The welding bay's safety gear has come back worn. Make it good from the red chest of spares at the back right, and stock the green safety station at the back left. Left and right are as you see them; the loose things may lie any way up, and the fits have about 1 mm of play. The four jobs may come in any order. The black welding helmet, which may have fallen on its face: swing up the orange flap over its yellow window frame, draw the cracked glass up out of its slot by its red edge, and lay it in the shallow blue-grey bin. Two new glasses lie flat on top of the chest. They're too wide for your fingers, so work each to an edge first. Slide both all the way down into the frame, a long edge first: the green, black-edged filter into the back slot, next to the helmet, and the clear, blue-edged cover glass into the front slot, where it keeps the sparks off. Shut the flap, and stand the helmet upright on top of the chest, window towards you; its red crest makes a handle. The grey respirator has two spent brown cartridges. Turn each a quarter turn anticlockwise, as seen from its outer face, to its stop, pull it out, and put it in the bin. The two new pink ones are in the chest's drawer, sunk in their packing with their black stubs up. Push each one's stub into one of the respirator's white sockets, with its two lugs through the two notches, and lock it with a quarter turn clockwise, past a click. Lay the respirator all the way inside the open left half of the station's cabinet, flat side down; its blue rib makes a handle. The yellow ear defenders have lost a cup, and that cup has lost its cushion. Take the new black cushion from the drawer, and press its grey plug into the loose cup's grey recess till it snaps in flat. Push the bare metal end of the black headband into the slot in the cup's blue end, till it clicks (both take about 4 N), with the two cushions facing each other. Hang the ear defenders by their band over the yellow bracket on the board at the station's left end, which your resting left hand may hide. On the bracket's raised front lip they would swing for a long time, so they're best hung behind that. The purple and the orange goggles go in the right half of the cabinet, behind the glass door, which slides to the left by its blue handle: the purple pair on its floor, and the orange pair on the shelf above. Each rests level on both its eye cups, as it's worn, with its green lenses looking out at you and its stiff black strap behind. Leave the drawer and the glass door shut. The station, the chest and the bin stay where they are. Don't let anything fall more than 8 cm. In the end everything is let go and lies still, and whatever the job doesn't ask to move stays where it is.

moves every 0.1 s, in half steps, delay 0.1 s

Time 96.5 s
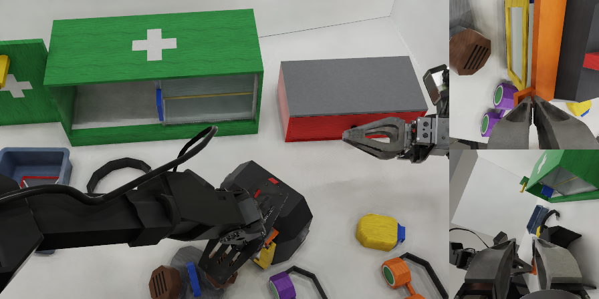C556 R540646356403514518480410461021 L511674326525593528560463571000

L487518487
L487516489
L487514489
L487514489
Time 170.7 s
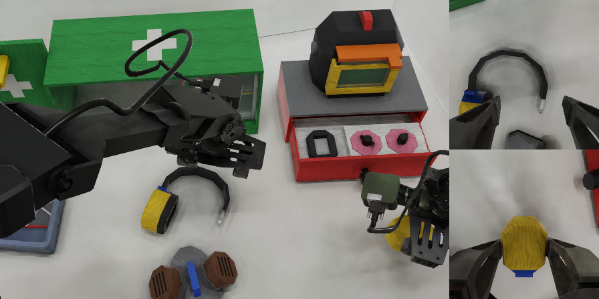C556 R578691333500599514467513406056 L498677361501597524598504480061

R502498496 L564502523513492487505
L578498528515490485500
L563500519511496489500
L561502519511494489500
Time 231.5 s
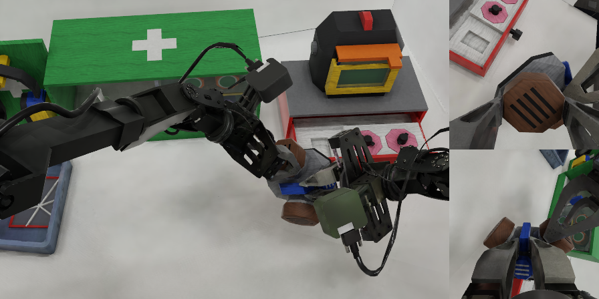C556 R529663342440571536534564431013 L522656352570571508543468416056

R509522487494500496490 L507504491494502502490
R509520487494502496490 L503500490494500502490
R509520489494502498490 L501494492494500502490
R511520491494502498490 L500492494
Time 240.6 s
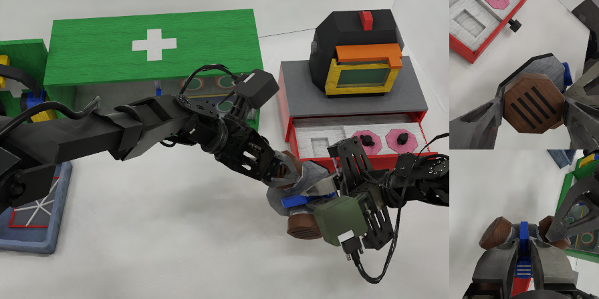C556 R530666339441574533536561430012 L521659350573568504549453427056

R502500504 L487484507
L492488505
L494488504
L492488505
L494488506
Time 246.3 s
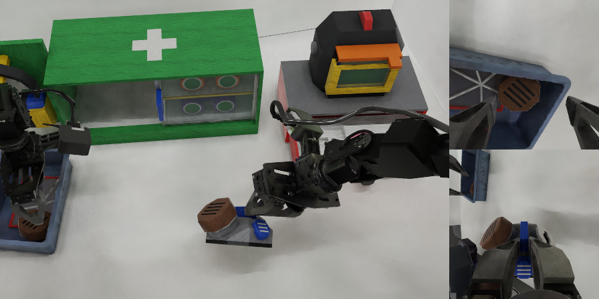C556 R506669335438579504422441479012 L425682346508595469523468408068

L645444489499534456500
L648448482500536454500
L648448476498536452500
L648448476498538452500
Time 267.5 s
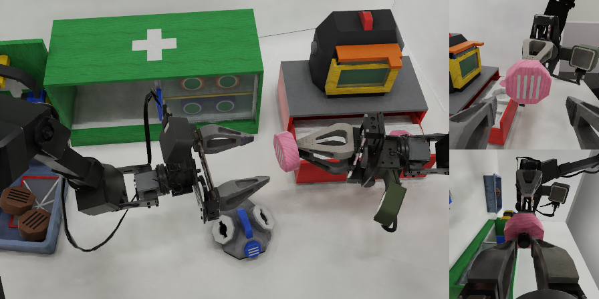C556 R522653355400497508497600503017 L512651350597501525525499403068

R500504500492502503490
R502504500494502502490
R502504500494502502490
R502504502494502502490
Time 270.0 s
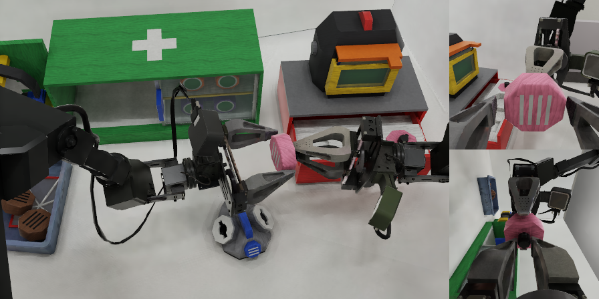C556 R522653355401495509495600499018 L522652353597503526526498403068

L502498498
L502498500502500500460
L502498500502500500460
L502498500502500500460
L500498500502500500460
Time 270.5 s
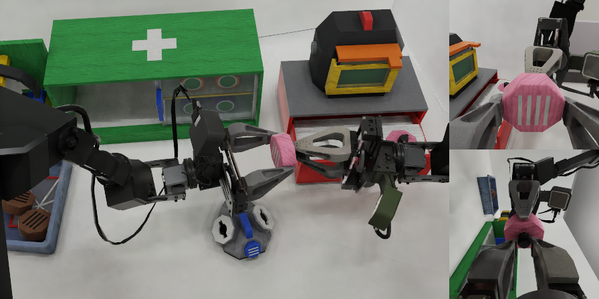C556 R522653355401495509495600499018 L522652353597503525525498403055

L500498500502500500460
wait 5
R500500500500500500514
R500500500500500500510
R500500500500500500507
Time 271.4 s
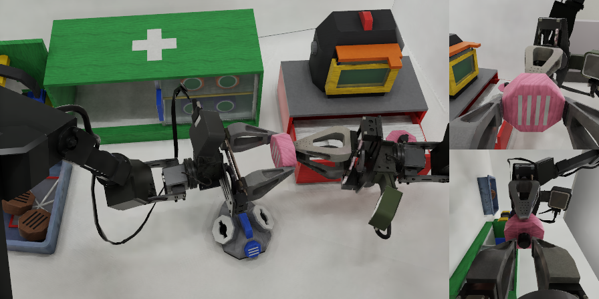C556 R522653355401496509495600499027 L522652353597503525526499403055

hold
R534500497
R569502493
R604506478514524477500 L488512495472496498490
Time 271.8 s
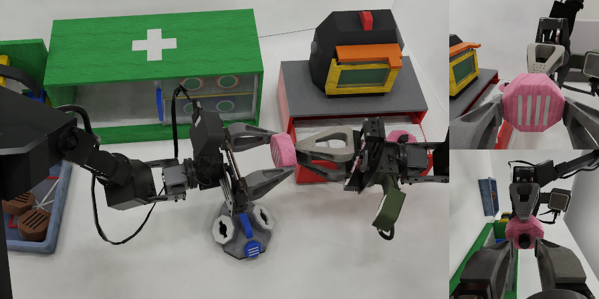C556 R526654354400496508496600499027 L522652353597503525526499403055

R616510459526546454500 L475522490446492498490
R590514451543540435500 L461538485422486500490
R562522453552526428500 L451546480410482501490
R527524460560504426500 L447550480406478501490
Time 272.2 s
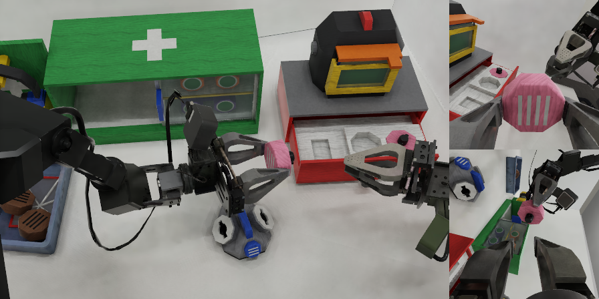C556 R544656348408523533530593520027 L518656351595512528531459414055

R512522471562490425500 L446550478406476499490
R500522478562476427500 L446552476406472499490
R490522479562466427500 L446550474406468497490
R485524481562460431500 L448550476408466497490
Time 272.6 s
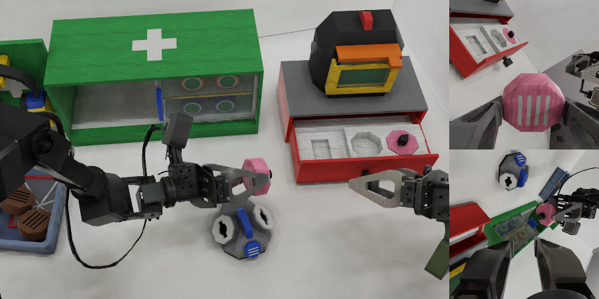C556 R545658344421548537561556556027 L510664347591527532539418459055

R485522483564456431500 L450550476408464497490
R485524485561454435500 L456550476410462495490
R483524485561450435500 L458548479412460495490
R481526484559448436500 L463544481412458495490
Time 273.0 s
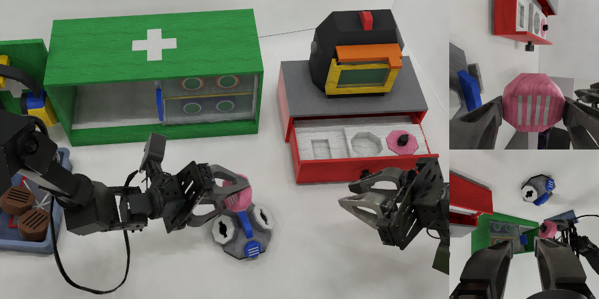C556 R541661341432563538552504585027 L504672344585542533537409520056

R479524488559446436500 L467542481412456495490
R481524490555446440500 L473538482414452493490
R481524492553448442500 L475538484416450493490
R472532494557440434504 L479538486418448494490
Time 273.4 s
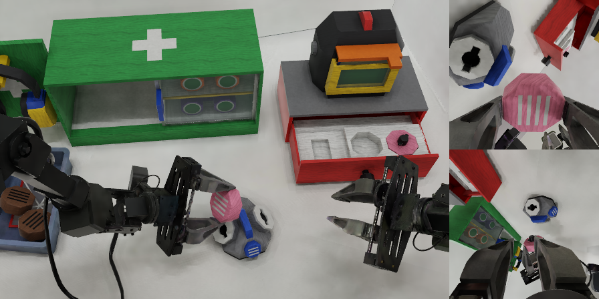C556 R536664337444571542516460590027 L500677342578554532516434573055

R462542493562428423500 L483536485418448494490
R458536499558430426500 L483536485420446496490
R457526509553438436500 L485536489424444496490
R455526513553444438500 L489530491438452497490
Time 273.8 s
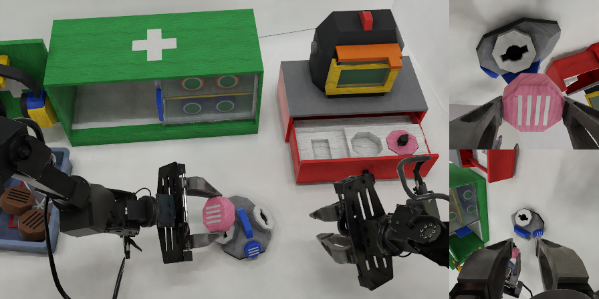C556 R530672333459579546459439568030 L497682340570566527482479596056

R451530512555444436500 L491526493450460498490
R447530512559442436500 L492518493470476502490
R445528512561440437500 L494514494488490503490
R445528512563442437500 L494510494
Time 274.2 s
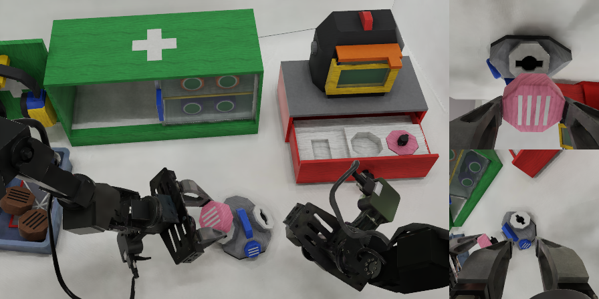C556 R523680333472576559419448528030 L497684340567570526465499594056

R443528510565444437500 L496508496
R441526509567446439500 L494508494
R439526507569448441500 L494508494
R447518506558458454500 L496508494
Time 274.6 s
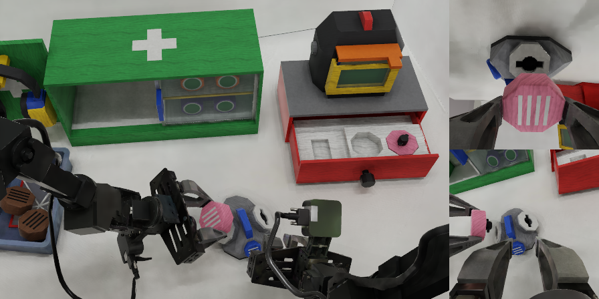C556 R515687333476560577403482484030 L497685340566570526465499594056

R458512503547468468500 L496508494
R472504504527482482500 L496506496
R482496503515492493500 L496506496
R486494503506496498500 L498504496
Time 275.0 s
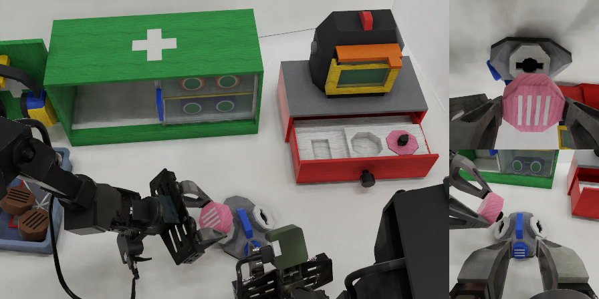C556 R511690334474549583405500470030 L497685340566570526465499594056

R488492501506498500500 L498504496
R490492501
R490492503
R492494501
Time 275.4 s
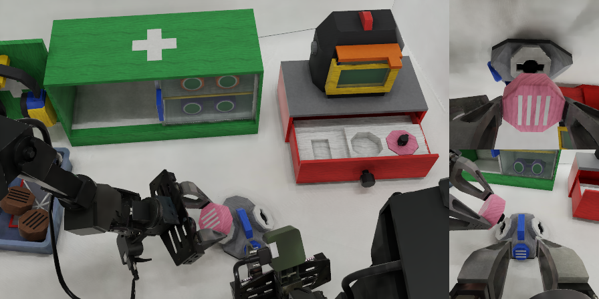C556 R510689334473548584405501469030 L497685339566571525465500594056

R494496500
hold
hold
hold
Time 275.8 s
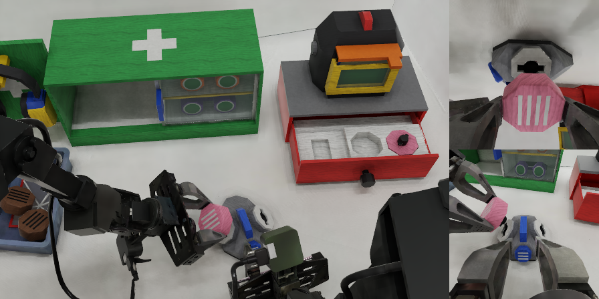C556 R509689334473547584405501469030 L497685339566571525465499594056

hold
R495510516
R492516527
R494518532
R495514532
R494512526
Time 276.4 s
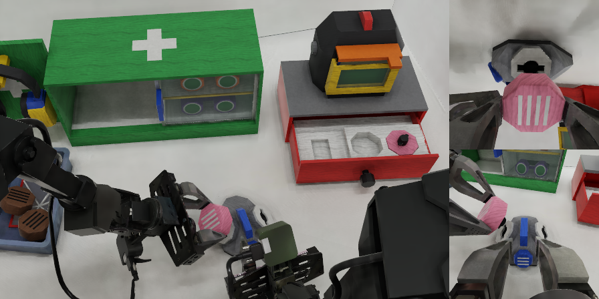C556 R508692338473547584405502468030 L497685339566571525465499594056

R492510523
R496510520
R499506516
R499504514500502502491
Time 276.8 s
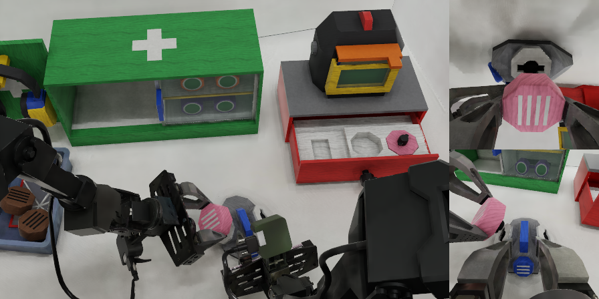C556 R507693341473547584405502468030 L497685339566571525465500594056

R499506516498502502491
R497508516498502502494
R497506516
R499504510
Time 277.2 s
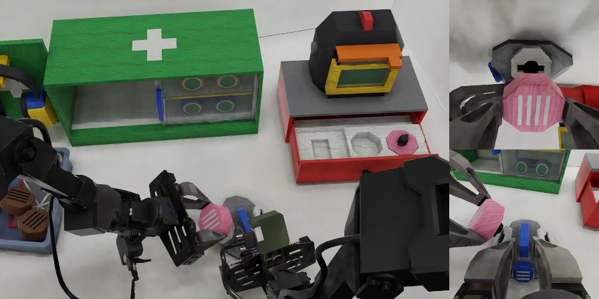C556 R506694343473547584405502468021 L497685339566571525465500594056

R500502506
R502502504
R504502502
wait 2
R502500504500502502479
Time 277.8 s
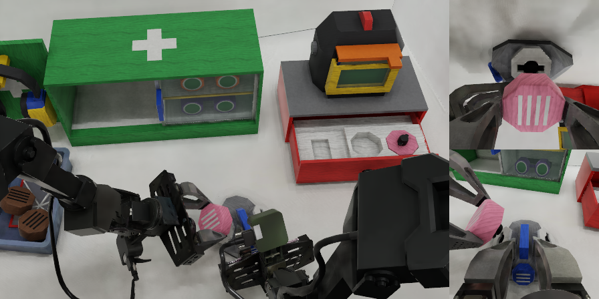C556 R506694343473547584405502468021 L497685339566571525465500594056

R502500502500502502479
R500500502500502502489
R502500500500500500489
R500500500500500500489
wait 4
L498510502
L496518500498498498490
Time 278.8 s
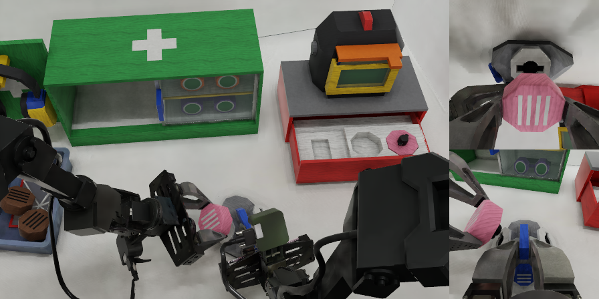C556 R506694343473547584405502468012 L496686339566571525465499594056

L494520500
L496514500
L496512500
L496512498498498500490
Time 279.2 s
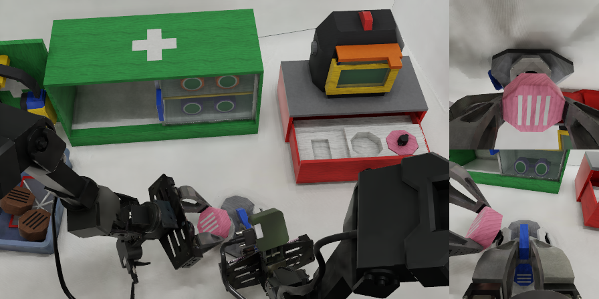C556 R506694343473547584405502468012 L496689339566571525465500593056

L496514500498496498490
L496514500
L496514498
L496510498
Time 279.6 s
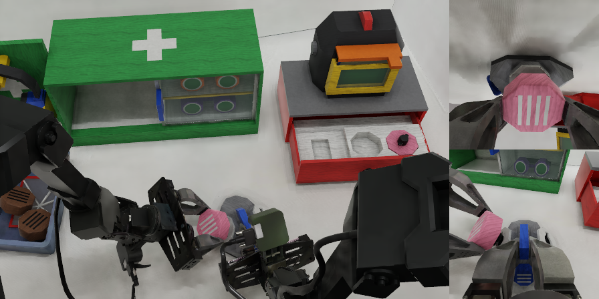C556 R506694343473547584405502468012 L496691339566570526463501593056

L496506496
L496504498
L498502498
hold
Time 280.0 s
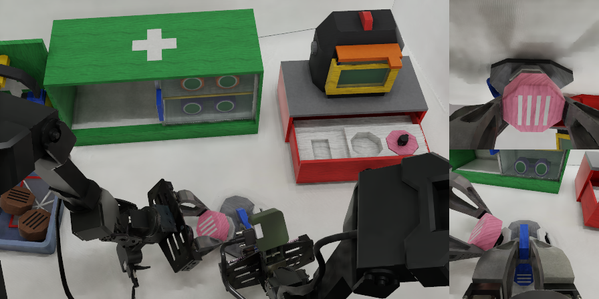C556 R506694343473547584405501468012 L495691339566570526463501593056

hold
hold
L500500496
hold
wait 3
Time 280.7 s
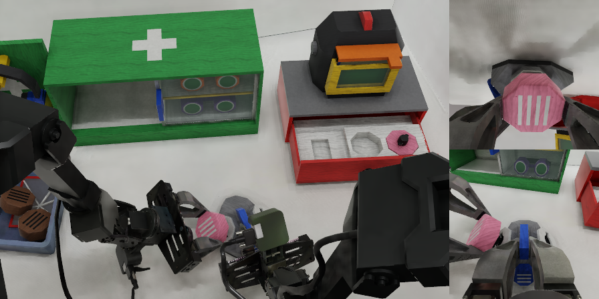C556 R506694343473547584405501468012 L495692339566570526463501593056

L506498502
L509498507500502498490
L509496507
L513500509
L515502511
L517504511
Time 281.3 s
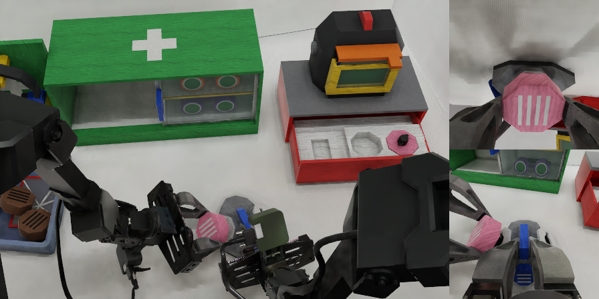C556 R506694343473547584405502468012 L496692338567570525463502593056

L513502509
L515504509
L515506507
L517508507
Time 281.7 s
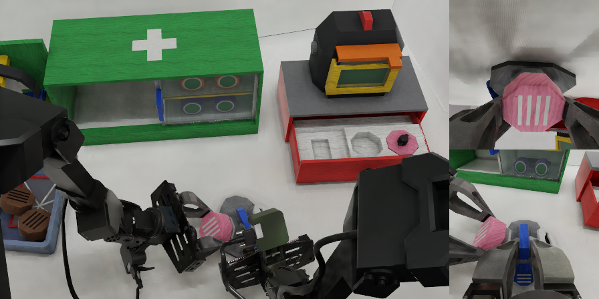C556 R506694343473547584405502468012 L497693339567570525462502593056

L515504507
L512506505
L510508503
L508512501
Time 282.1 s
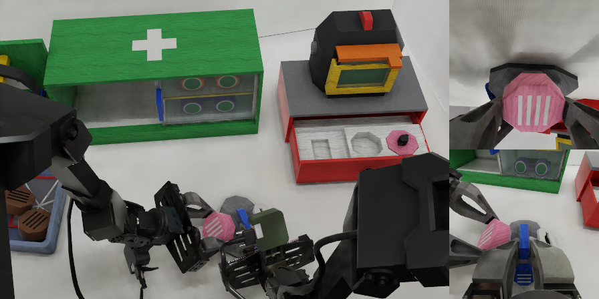C556 R506694343473547584405502468012 L498694340567570525462502593056

L508508501
L500500500500500500490
hold
hold
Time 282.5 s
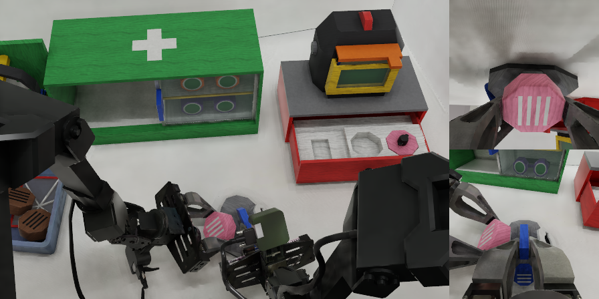C556 R506694343473547584405502469012 L498694340567569526462502593056

hold
L500500502519518508490
L500502502537536515490
L500502502551550520490
L500502502556556522490
L500502500556558522490
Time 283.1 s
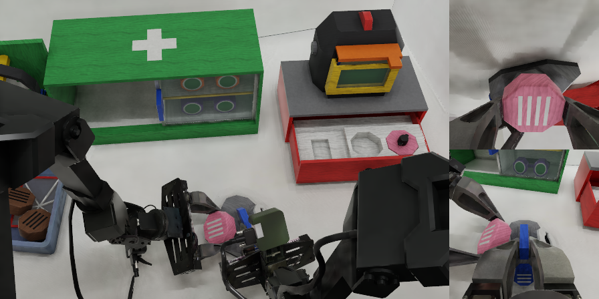C556 R506694343473547584405502469012 L498694340568569526492471595056

L500504500556558522490
L498504502558558523490
L500502502560560523490
L498504502558558525490
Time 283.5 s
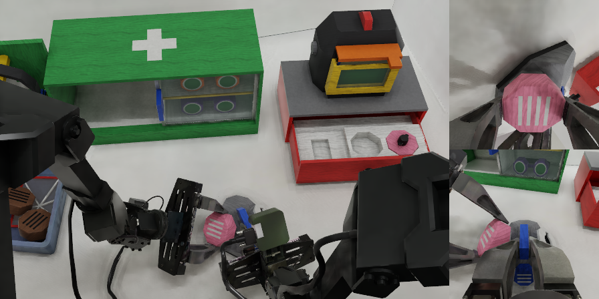C556 R506694343473547584405502469012 L498695340568568526531441575056

L500502502558558523490
L498502502549548520490
L500502502537538517490
L500502502531532514490
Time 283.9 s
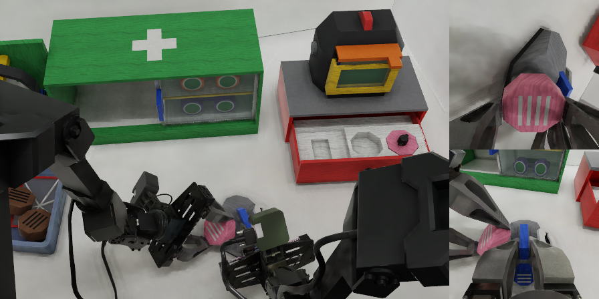C556 R506694343473547584405502469012 L498695340568568526557428540056

L500502500531532512490
L500502502519520508490
L500502504508508505490
L500500504
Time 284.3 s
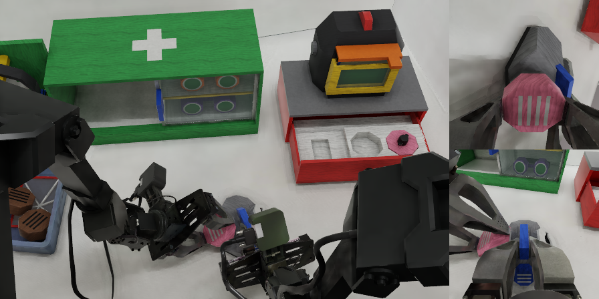C556 R506694343473547584405502469012 L497695340568568526564427524055

hold
hold
hold
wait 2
R500500500500500500514
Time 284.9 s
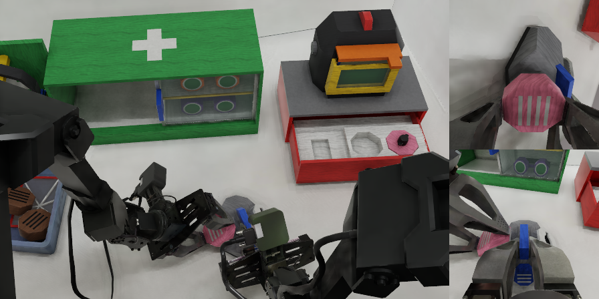C556 R506694343473547584405502469012 L497695340568569525564427524055

R500500500500500500510
R500500500500500500507
hold
hold
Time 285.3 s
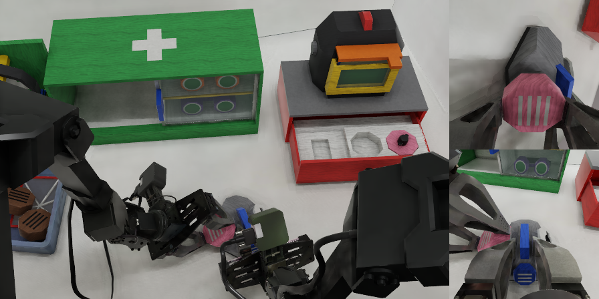C556 R506695343473547584405501469021 L497695340568569525564427524055

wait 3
R505476492 L502500502500500500490
R505454484 L500500502496496500490
R522422480494488500500 L500500504496496500515
R544406477488476499500 L500500504498498500515
R573406510486464495500 L500500504500498500513
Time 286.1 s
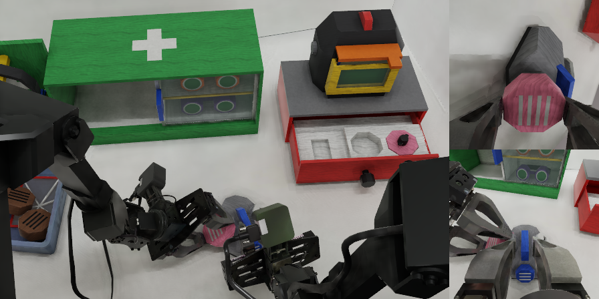C556 R508683340467549581407500463021 L497696339567570525565428525067

R591416539487456489500 L504496504
R613450563492458471506 L482474497
R623478566500456454506 L463452487
R622498562507454434506 L460428493521516488500
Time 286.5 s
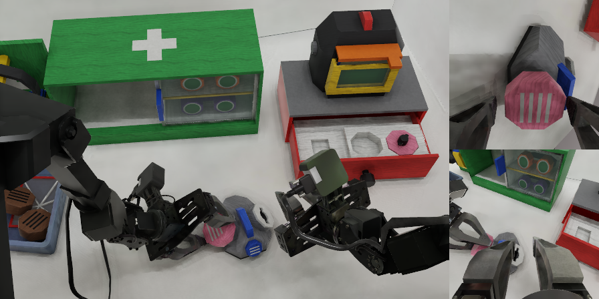C556 R526671350456557569420509441026 L495692339568569525564428525069

R620502562512452421500 L470422498542536479500
R598504552512456423500 L490420503558548472500
R578498548509460433500 L500422506564552471500
R590496557504450422500 L511434511567552467500
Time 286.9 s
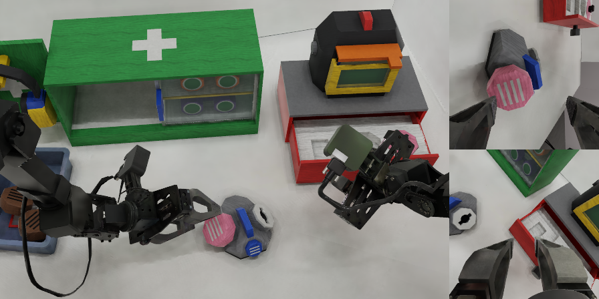C556 R546673359468570564452546425028 L492680339582551524555418485069

R599494566501444416500 L514444521569552465500
R584494555499456438500 L511466517544534477500
R574500548488456449506 L512476521542532477500
R576502552482452446506 L518478527555540470500
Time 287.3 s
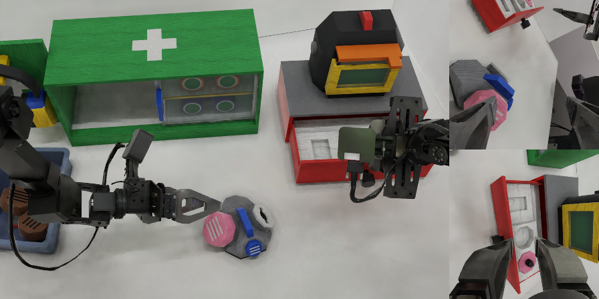C556 R563672369483581557505558419031 L495673342594531513533422447069

R580516552475446438505 L521478534563546463500
R577530546471442434500 L521480534563546463500
R565546537467440431500 L518484527553536470500
R558554533465442431500 L514486521542528475500
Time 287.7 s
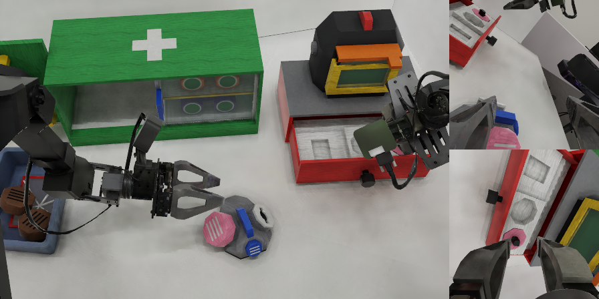C556 R577676377502592540551533421035 L498670348599509495501444417069

R542548523470454444500 L509490513523516484500
R529536518475462458500 L508492505511508491500
R515516513486478475500 L504494502504504496500
R507504509495490488500 L504494502
